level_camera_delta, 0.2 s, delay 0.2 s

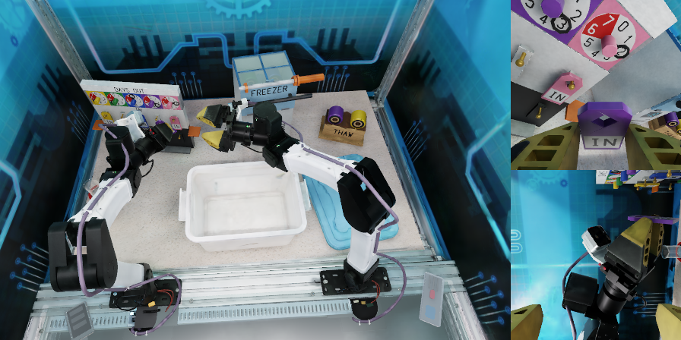R -139 641 540, -98 2 21, 2 100 0, 73. L -273 718 594, 37 26 89, 74 -66 -11, 29. Camera 945, 0 85 53, 100 0 0

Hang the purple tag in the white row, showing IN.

R499502501499500500501 L469536519505496548494
